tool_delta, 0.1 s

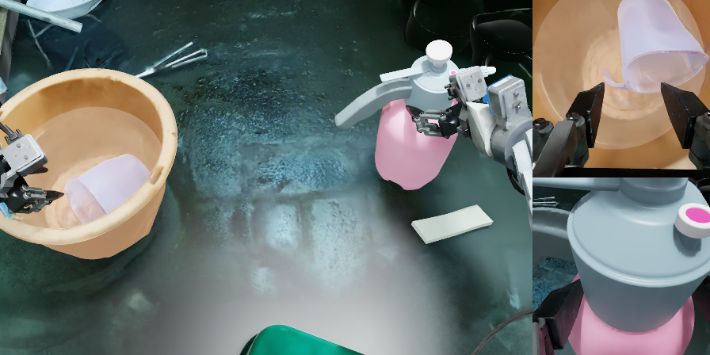R 268 935 671, -34 58 74, 88 -8 46, 81. L -329 930 508, 32 84 44, 59 19 -79, 47. Camera 1179, 0 87 49, 100 0 0

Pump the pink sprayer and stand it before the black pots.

R512526500495502503469 L494495501501498500499
